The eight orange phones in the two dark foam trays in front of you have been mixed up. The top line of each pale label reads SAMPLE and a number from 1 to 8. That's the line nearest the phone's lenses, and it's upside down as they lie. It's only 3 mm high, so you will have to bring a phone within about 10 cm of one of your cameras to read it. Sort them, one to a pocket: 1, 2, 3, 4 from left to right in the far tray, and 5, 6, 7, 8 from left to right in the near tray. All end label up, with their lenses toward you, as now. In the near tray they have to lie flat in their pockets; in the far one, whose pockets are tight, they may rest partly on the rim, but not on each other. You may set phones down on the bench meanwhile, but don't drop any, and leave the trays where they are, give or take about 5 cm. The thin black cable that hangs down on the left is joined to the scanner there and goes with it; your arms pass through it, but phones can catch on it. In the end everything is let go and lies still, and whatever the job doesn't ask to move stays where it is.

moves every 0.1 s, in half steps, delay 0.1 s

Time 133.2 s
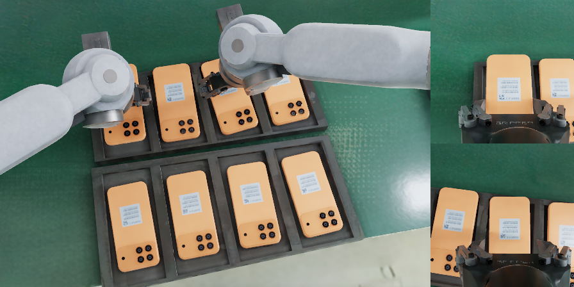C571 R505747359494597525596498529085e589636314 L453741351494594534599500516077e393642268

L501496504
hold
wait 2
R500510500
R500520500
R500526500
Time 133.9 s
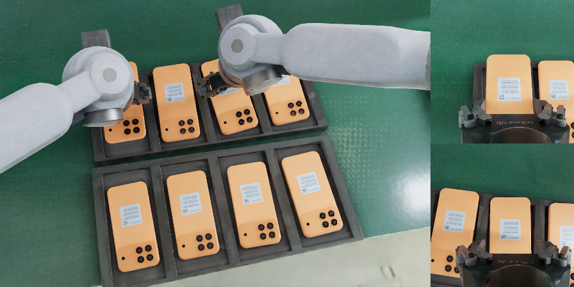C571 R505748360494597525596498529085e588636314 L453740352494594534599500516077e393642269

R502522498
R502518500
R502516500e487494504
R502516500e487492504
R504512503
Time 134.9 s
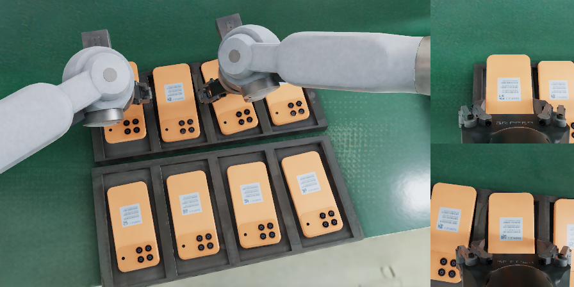C571 R505754360494597525596498529085e586637315 L453740352494594534599500516077e393642269

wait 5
R500500500500500498460
R500500500500500498460
R500498500500500500460
R500498500500500500460
R498498500500500500460
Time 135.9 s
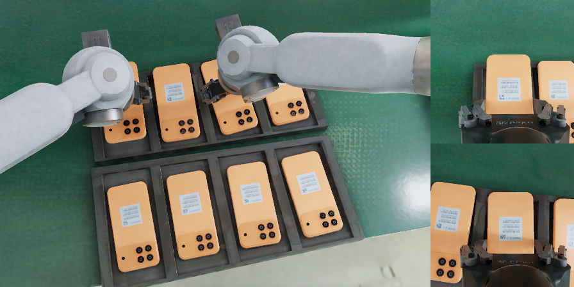C571 R505754360495597525596498529077e586637315 L453740352494594534599500516077e393642269

R498482500 L512494502
R500466500 L526488504
R529434494500502500490 L561484513502496500490
R558414488498506500490 L586484518
R596418481498508502490 L618494521504498499490
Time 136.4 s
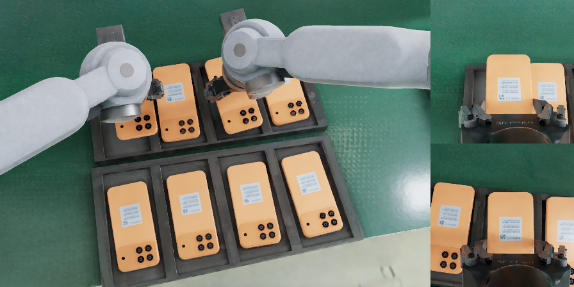C571 R509747358496597523596498527077e591633313 L462738353494594535598500517077e398643273

R615432472498508502490 L620502525506494501490
R635450463496510499490 L624516522e597546554
R635460461498510500490e624488425 L622522523502496500490e602548547
R628472464498508500490e614498419 L604532523502494498490
R616480464498506502490 L592536521502494500490
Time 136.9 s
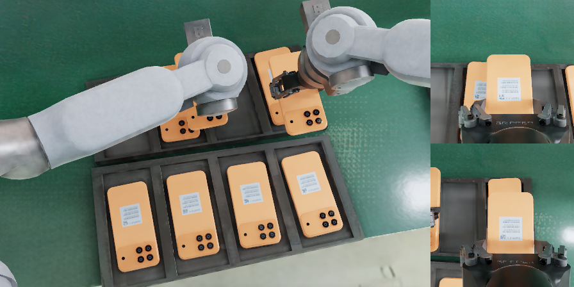C571 R540733350498598521598498519077e618624301 L494740359494592538598499520077e420651287

R581488473 L552534516502494502490
R555492486 L527530508
R521494493 L499520506
R508496499 L498510502
R498496502 L496504499
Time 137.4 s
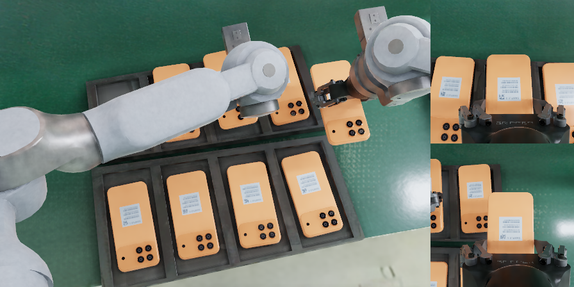C571 R556732345497598520599499517077e632624289 L506746362492592539597499522077e433656291

R500496502 L496504499
R500496502 L496504499
R500496502 L496502499
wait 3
L498512500
L500522500
L500526498
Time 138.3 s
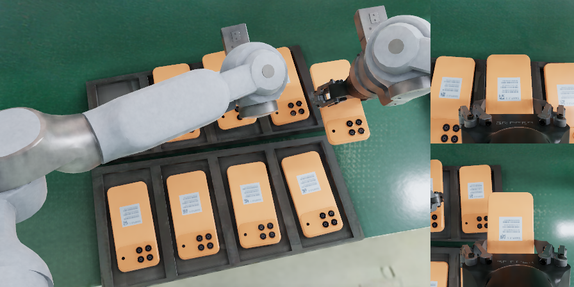C571 R555731345497598520598499517077e632623289 L505748362492592539597499522077e433656291

L502518498
L502514500
L502512500
L502512500
L502512500
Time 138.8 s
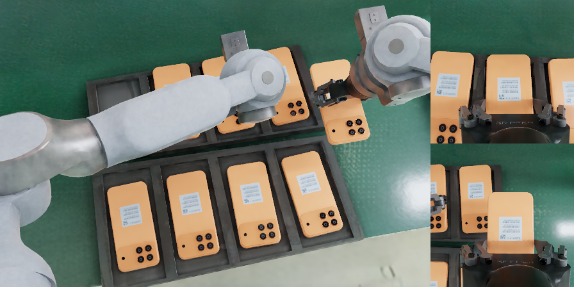C571 R555731345497598521598499517077e632623289 L505752361492592539597499522077e434658290

L502514500
L502508500
L502504500
L502504500
L502504500
L502504500
L502504500
L502504500
L502504500
L502504500
L502504500
L502504500
L502504500
L502504500
L502504500500500498514
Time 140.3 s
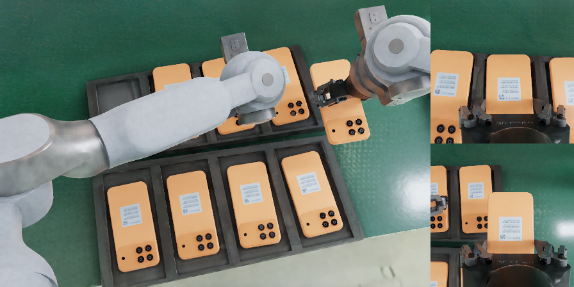C571 R555731345497598521598499517077e632623289 L505754361492592539597499522077e435659290

L502504500500500498510
L502502498500500498508
hold
hold
hold
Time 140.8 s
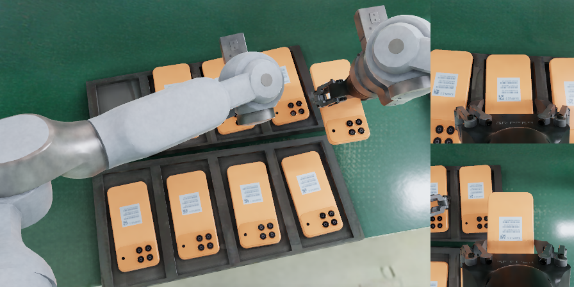C571 R555731345497598521598499517077e632623289 L505754362492592539597498523086e434658290

hold
L500484498
L500468500
L482450471
L460442440
L443458403498504500500
L443468387498506498500
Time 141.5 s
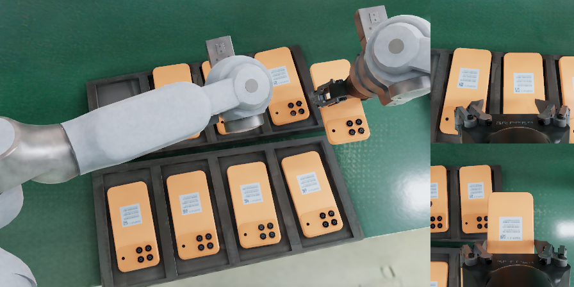C571 R555731345497598521598499517077e632623289 L497745354491592539597499524086e424655286

L435482376496506497500
L433490373496506497500
L433496375496504497500
L431502373
L431506375496504497500
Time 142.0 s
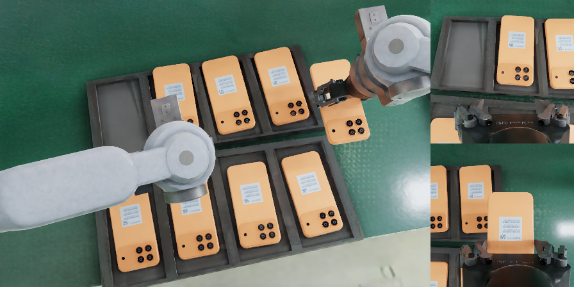C571 R555731345497598521598499517077e632623289 L478742325493593537597499522086e399652270

L433510373496506497500e420472408
L437514386
L444520393496504497500
L464522424
L480520453
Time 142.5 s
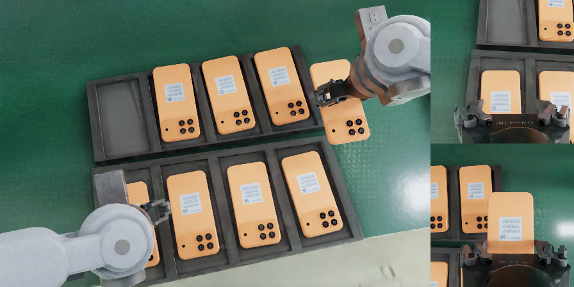C571 R555731345497598521598499517077e632623289 L461746298495593535598498520086e382646249

L495510481
L497504493
hold
hold
L502512500
L504520501
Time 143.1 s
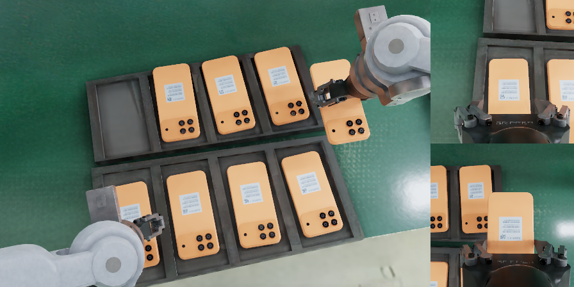C571 R555731345497598521598499517077e632623289 L459748294495594535598498520086e380646245

L502524498
L500520500
L500518500
L500516502
L500514502
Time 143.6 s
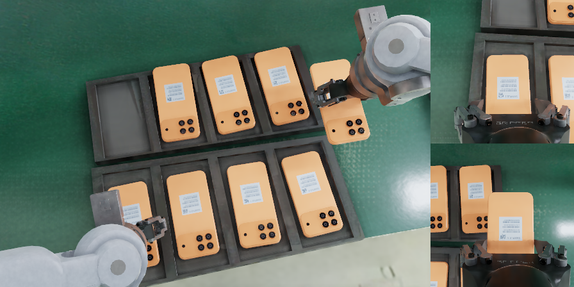C571 R555731345497598521598499517077e632623289 L460753294496594535598497519086e381648246

L500514500
L500514500
L500508500
hold
hold
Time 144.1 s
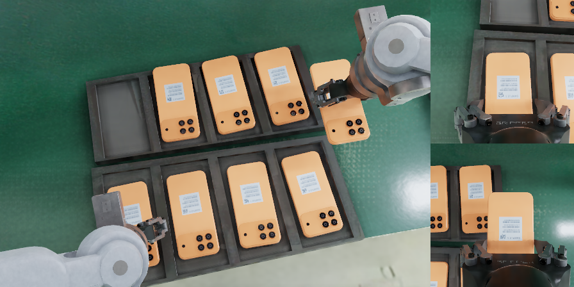C571 R555731345497598521598499517077e632623289 L460755294495594535598498519086e382649246

hold
L500502502500500500460
L500502502500500502460
L502500500500500500460
L502500500500500500460
L500500500500500500460
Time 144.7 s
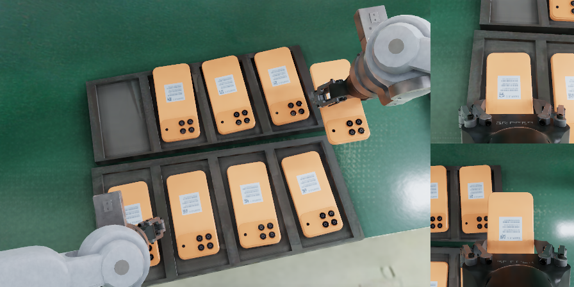C571 R555731345497598521598499517077e632623289 L460755294495594535598498519077e382649247

L500488500
L500474500
L496450526
L494434556
L486440599506500501490
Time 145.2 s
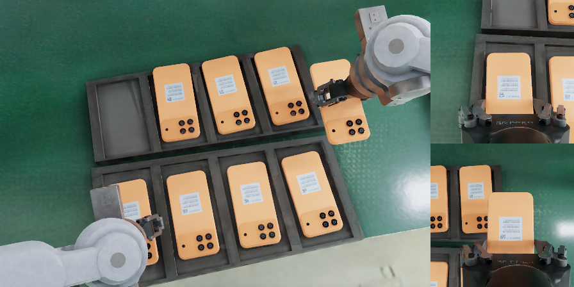C571 R555731345497598521598499517077e632623289 L459750296495594533598498519077e381647247

L481458621506500501490
L475476636506498503490
L474484640506498503490e522514533
L474494638506498503490e525524534
L473502636
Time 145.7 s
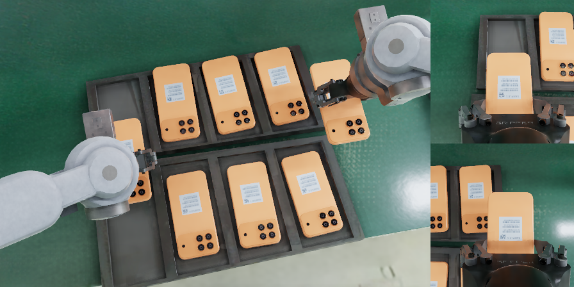C571 R555731345497598521598499517077e632623289 L456742325495593536598498518077e384645255

L475510620
L472512611504498503490
L479516574e523520521
L484516544e515520510
L494510517
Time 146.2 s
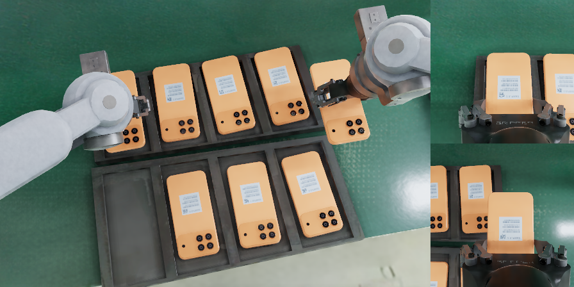C571 R555731345497598521598499517077e632623289 L452746349494592538598499518077e391648263

L497500510
L499496504
L499494504
L499494504
L499496504
hold
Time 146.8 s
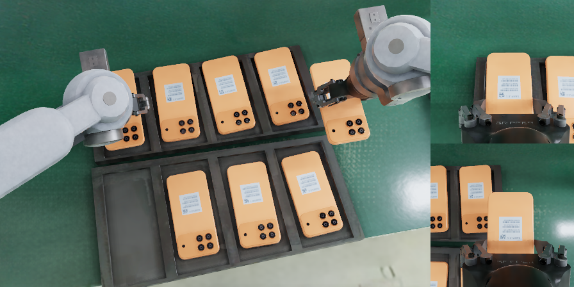C571 R555731345497598521598499517077e632623289 L451747350494592538598499518077e392650264

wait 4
L500512500
L500522500
L500526498
L499524496
L498520498
L498518498
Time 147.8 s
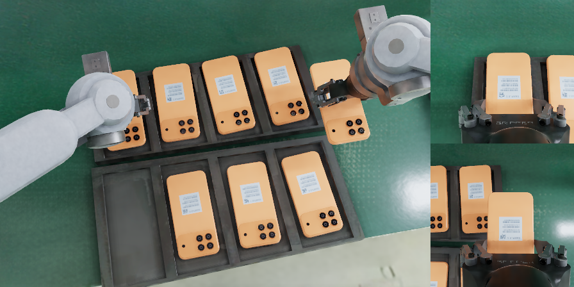C571 R555731345497598521598499517077e632623289 L451750351494592539598499518077e393651264

L498518498
L500518498
L499518496
L499512496
L498506498
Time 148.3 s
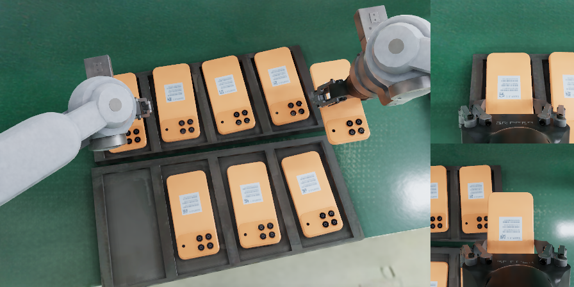C571 R555731345497598521598499517077e632623289 L451753351494592538598499518077e393652264

L500504498
L500504498
L500504498
L500504498
hold
L500502498500500500514
L500502498500500500510
L500502498500500500508
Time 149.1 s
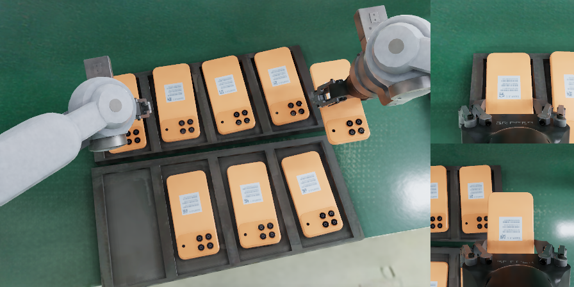C571 R555731345497598521598499517077e632623289 L451754351494592538598499518081e393652264

hold
hold
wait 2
R487500494 L498486500
R474500486 L498470500
R438504467 L483438492504500501500
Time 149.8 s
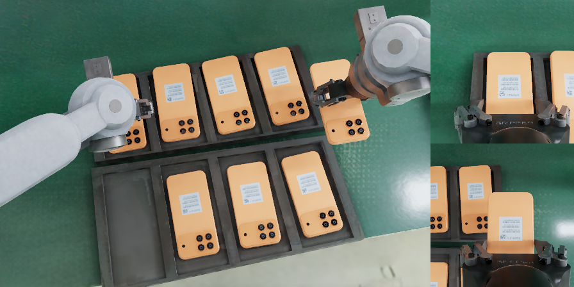C571 R555731345498598521599499517077e631624290 L451753350494592538598499519086e392651263

R414506451 L468414485506500501500
R388510436497498504490 L438410467510502501500
R380512432 L424414455512504502500
R375516428 L405430440510504501500
R375516428499496504490e420558549 L409436443512504502500e445458373
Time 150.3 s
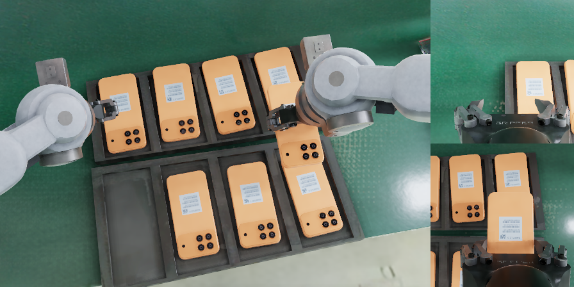C571 R531733333497598521599500515077e618627300 L435735343492589544598500518086e381641248

R375516426e415568542 L409452445510502501500e459464379
R375518426 L421466446506502501500
R373520427497498504490 L441480463
R378522432 L463490477
R380522432499498504490 L487496490
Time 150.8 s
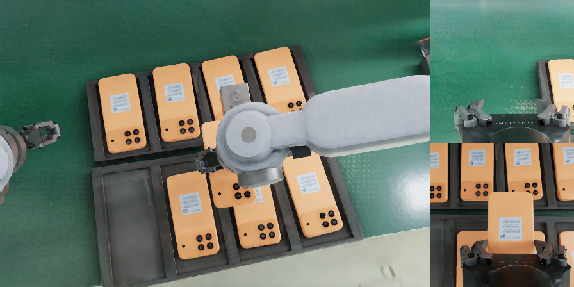C571 R501737316495598521599502516077e594640311 L415726331491587549599500517086e372632224

R379522430 L495498495
R380526432
R378528432498500502490
R391530440e392552481
R402532448499500504490e405550474
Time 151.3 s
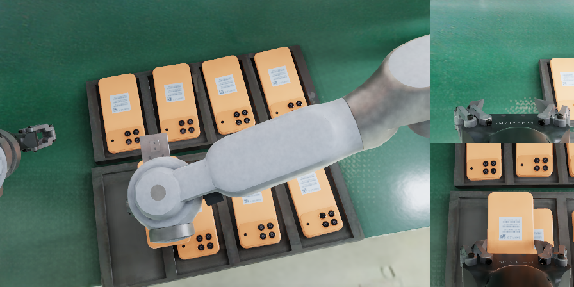C571 R472743299492598520598504517077e565651313 L414726330491587549599500517086e372631222

R435530462
R461524476
R484514488
R492508485e501538480
R497502495
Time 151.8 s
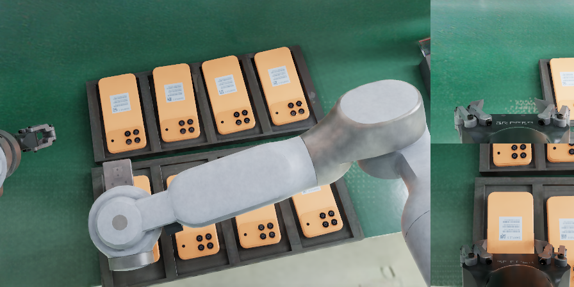C571 R460748293491597520598505517077e555666306 L414726330491587549599500517086e372631222

hold
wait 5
R498512500
R498520500
R498524498e501534480
R499520496e501536476
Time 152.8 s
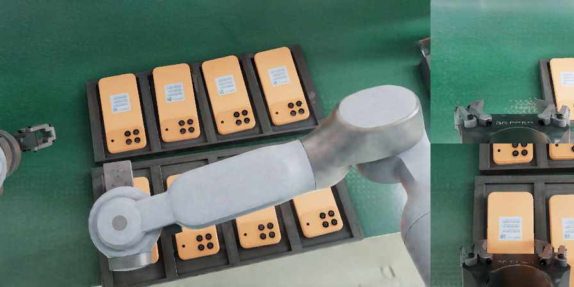C571 R460750293491597521598506517077e555668305 L414726330491587549599500517086e372631222

R499518492
R500514498
R498514500
R500516498e498524484
R498514498e499528480
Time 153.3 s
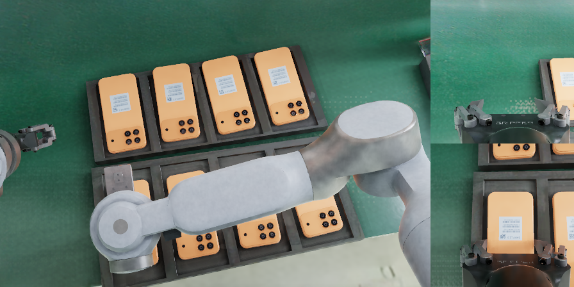C571 R459754293491597520598506517077e555673301 L414726330491587549599500517086e372631222

R501508494
R500504498
hold
hold
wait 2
R500502498500500498514
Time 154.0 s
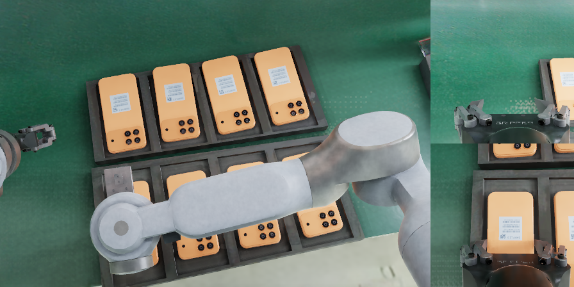C571 R459755293491597520598506517077e556676299 L414726330491587549599500517086e372631222

R500500498500500498510
R500500498500500500508
hold
hold
hold
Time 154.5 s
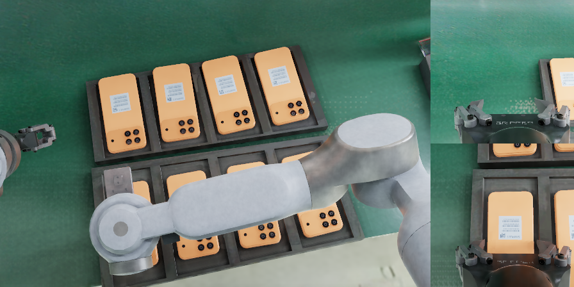C571 R459755292491598520598505517085e556676299 L414726330491587549599500517086e372631222

hold
R502484500
R502470500
R530448514504500501500e521450539
R560436531506500499500e547430551
R594438552512500500500
R612446552514500500500
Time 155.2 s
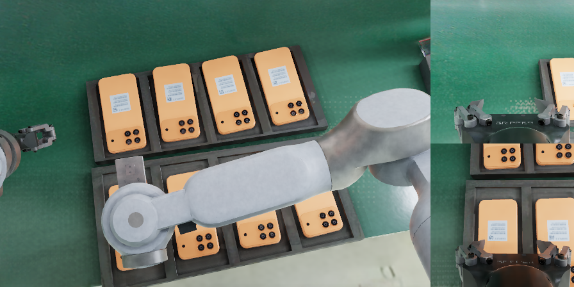C571 R467745296492597523598505517085e563667305 L414726330491587549599500517086e372631222

R624456552514500500500
R622460552512500500500e619428517
R626466552512500500500e622418507
R627466558514500498500
R628472554512500498500
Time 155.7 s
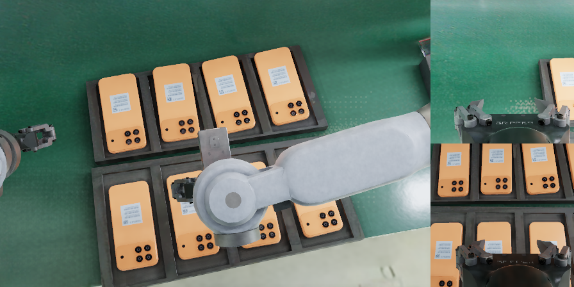C571 R498735310492594534599502516085e593653308 L414726330491587549599500517086e372631222

R626474552512500500500
R630476553512500500500
R630478553510500499500e626438425
R632480555508502499500e618444412
R632482555508502497500
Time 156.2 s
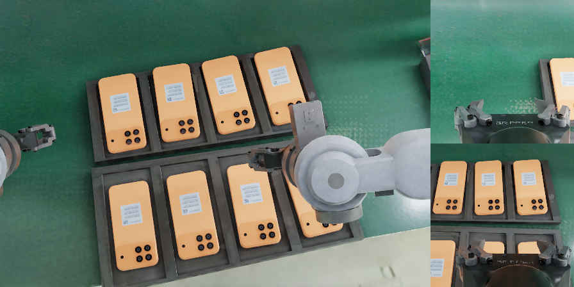C571 R529730324492590543598501518085e624639293 L414726330491587549599500517086e372631222

R634484555508502497500
R632486555508502499500
R624490552506504499500e566480390
R618494549504506499500e548486404
R582498534
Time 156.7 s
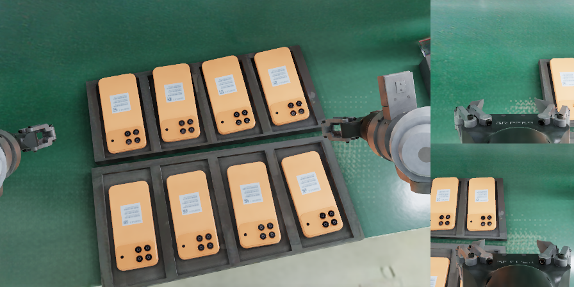C571 R559726337492587549598499518085e645630269 L414726330491587549599500517086e372631222

R557500524
R523500511
R513498508
R501498504
R501498504
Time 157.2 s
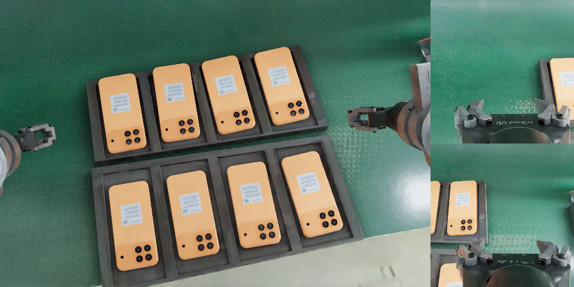C571 R569726341493587549599499516085e649629261 L414726330491587549599500517086e372631222

R501498504
R501498504
hold
hold
hold
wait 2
